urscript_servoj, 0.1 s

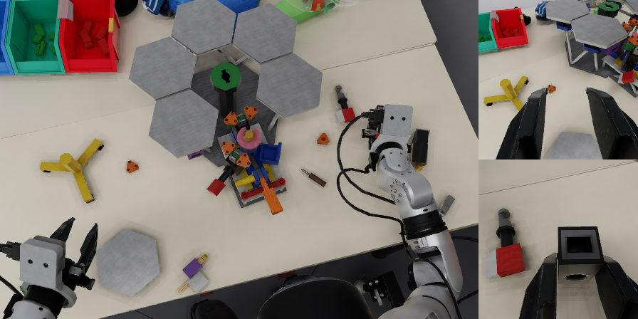R joints -26 -40 1 8 53 39 -28, 386 -285 43, 81 -26 -52, -30 -95 1, 26. L joints 39 76 70 -20 -80 41 -35, 252 265 234, 83 -41 -38, -44 -90 0, 32. Camera 83 70 929, 30 -7 -95, -22 -98 0
servoj([-0.4543, -0.6895, 0.0162, 0.1468, 0.9287, 0.6854, -0.4927]) # right
rq_move(174) # right
servoj([0.6875, 1.3306, 1.2174, -0.3551, -1.3940, 0.7231, -0.6044]) # left
rq_move(157) # left

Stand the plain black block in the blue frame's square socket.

servoj([-0.3134, -0.7942, 0.0063, -0.0231, 0.9643, 0.6867, -0.3277]) # right
rq_move(255) # right
rq_move(160) # left
